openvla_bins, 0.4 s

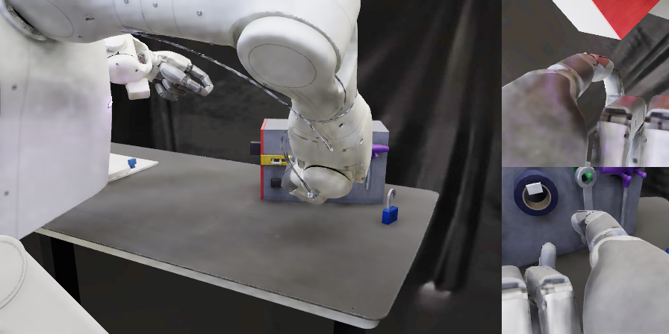R 147 2 968, 29 -39 87, 69 -55 -47, 31, tips -45 -79 197, -41 -116 195, -23 -77 97, -3 -80 91, 15 -86 82. L -99 -176 1108, 77 63 1, 17 -22 96, 0, tips -35 95 189, -36 100 189, -20 77 100, 0 78 93, 19 82 85. Camera 397, 0 -96 -29

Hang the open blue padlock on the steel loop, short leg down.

132 132 122 127 134 150 92 128 128 128 128 128 128 128 128 128 128 128 128 128 128 128 128 128 128 128 128 128 0 128 128 128 128 128 128 128 128 128 128 128 128 128 128 128
